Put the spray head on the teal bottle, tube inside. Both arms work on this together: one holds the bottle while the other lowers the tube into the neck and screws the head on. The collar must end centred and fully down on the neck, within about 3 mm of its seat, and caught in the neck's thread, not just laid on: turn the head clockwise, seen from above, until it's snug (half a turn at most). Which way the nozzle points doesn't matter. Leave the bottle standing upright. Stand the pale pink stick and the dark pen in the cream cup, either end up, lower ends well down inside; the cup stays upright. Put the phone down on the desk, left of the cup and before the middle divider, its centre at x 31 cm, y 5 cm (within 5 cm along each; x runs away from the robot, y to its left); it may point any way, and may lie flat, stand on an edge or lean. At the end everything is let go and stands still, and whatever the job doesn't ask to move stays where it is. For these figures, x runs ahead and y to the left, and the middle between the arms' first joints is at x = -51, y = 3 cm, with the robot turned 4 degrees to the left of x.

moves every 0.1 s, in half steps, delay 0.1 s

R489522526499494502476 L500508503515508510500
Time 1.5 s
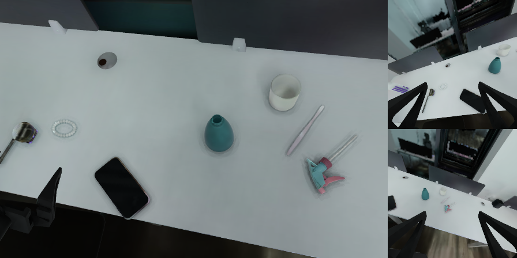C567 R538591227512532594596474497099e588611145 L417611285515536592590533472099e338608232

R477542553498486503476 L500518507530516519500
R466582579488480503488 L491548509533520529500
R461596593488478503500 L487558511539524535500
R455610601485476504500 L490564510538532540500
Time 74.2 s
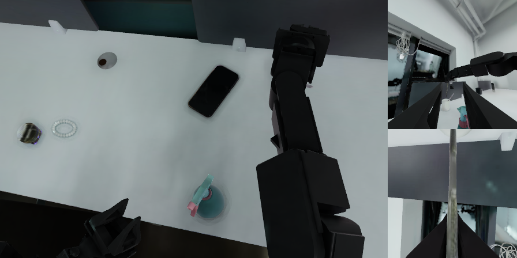C567 R544643365534541585406505535009e518610249 L452639268561436546561500421038e349654248

R479506505
R479506505
R480506503
R489506502
hold
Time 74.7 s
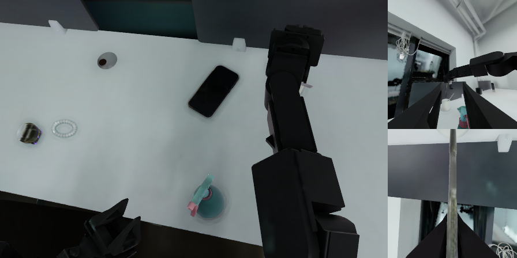C567 R542643366534541585406507534009e516610250 L452639268561436546561500421038e349654248

hold
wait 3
R500506500499500502491
R500514500
R502522501
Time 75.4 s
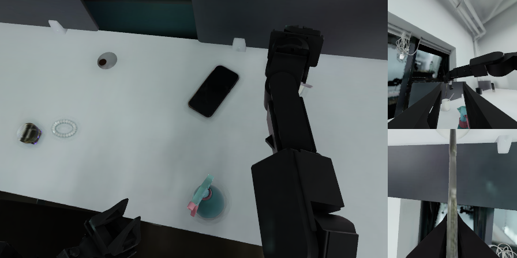C567 R542644366534541585406507534009e516611250 L452639268561436546561500421038e349654248

R502528501498500503491
R502530501
R502526501499502502491
R502526501
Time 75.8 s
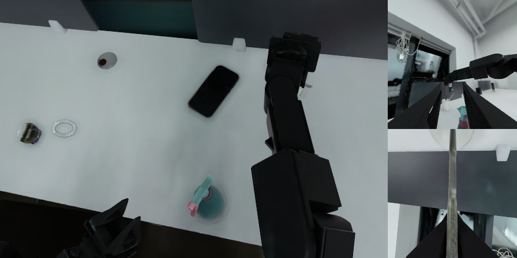C567 R542650366533543584406508533009e516613251 L452639268561436546561500421038e349654248

R499526502499500504491
R502528501
R504526501
R504530501498502503491
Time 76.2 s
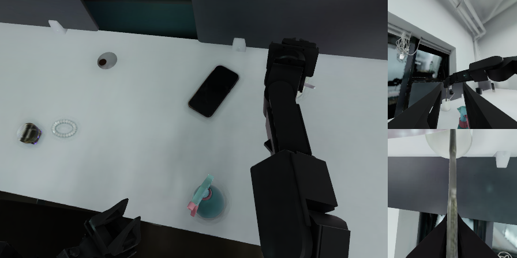C567 R542655366533544584406508533009e516617251 L452639268561436546561500421038e349654248

R503530500
R502528501499502504491
R499524502
R498518499498500506491
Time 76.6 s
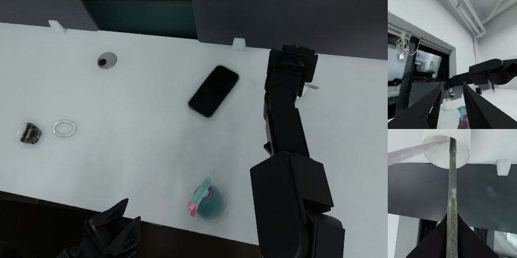C567 R543662366534546582406508534009e516620252 L452639268561436546561500421038e349654248

R498516496494500508491
R497510493493500510491
R503506490493502510491
R503502485492502511491
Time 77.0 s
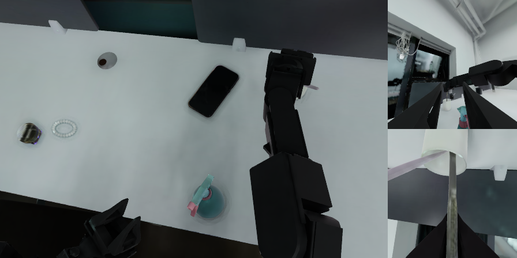C567 R542665365532550581406507533009e516621252 L452639268561436546561500421038e349654248

R499500484492500511491
R501496481492500511491
R509492477493502510491
R509492477494502508491
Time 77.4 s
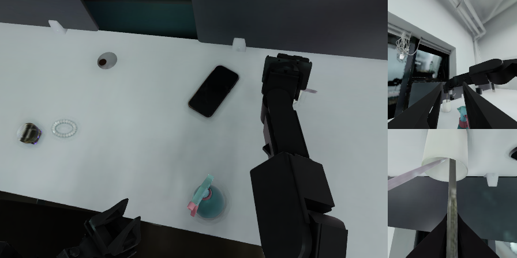C567 R540668362529557577405505532009e517619252 L452639268561436546561500421039e349654248

R503492478497502508491
R500490480498500506491
R501492481495500507491
R505492486498502506491
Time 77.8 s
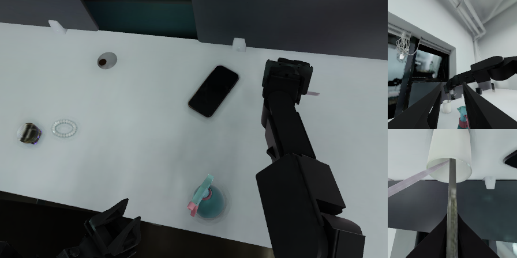C567 R539669359528560575405504532009e520615250 L452639268561436546561500421039e349654248

R507490490
R507492490
R507492493
R508492496
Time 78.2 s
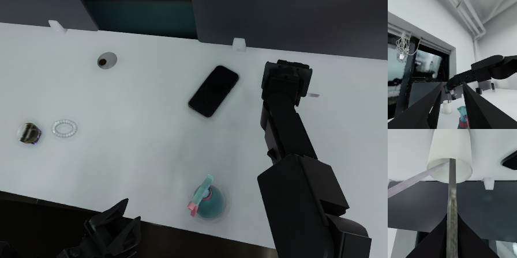C567 R539669358528560575406504532009e522613250 L452639268561436546561500421039e349654248

R510490497
R510490497
R511490495
R510490497
R506492499
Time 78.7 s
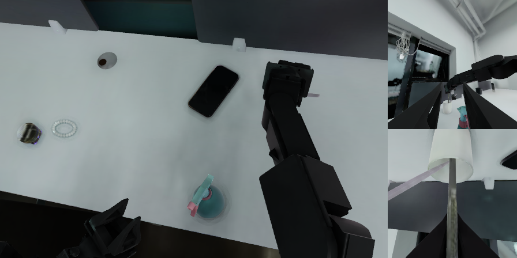C567 R539668357528561575406503533009e522613249 L452639268561436546561500421039e349654248

R500494500
R500496500
hold
hold
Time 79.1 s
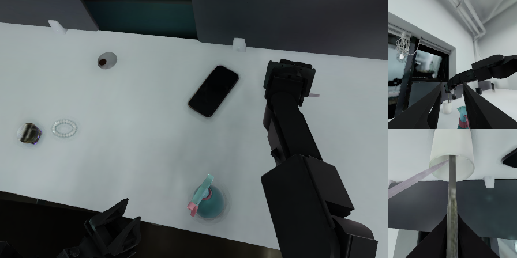C567 R540667357528560575406502533009e523612249 L452639268561436546561500421039e349654248

hold
hold
R498500499501500498491
R494500498505500496491
R491500496510498493491
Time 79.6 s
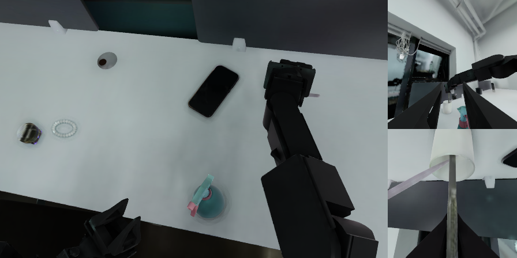C567 R540667357528559575406503534009e523612249 L452639268561436546561500421039e349654248

R486502495510498493491
R486506492507498493491
R486506495509498494491
R488506496506498495491
